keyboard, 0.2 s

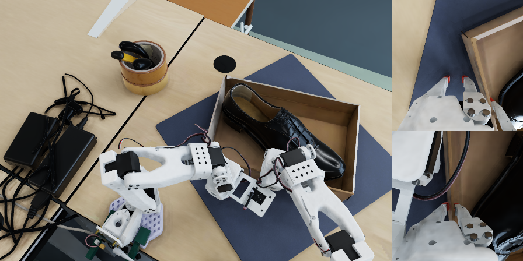R 145 657 287, -5 97 25, 28 -22 93, 6. L 76 678 264, 24 97 5, 57 -18 80, 20. Camera 695, 1 87 50, 100 -1 0

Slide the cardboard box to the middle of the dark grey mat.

R> d2 w2 x6 L> d2 w1 x1
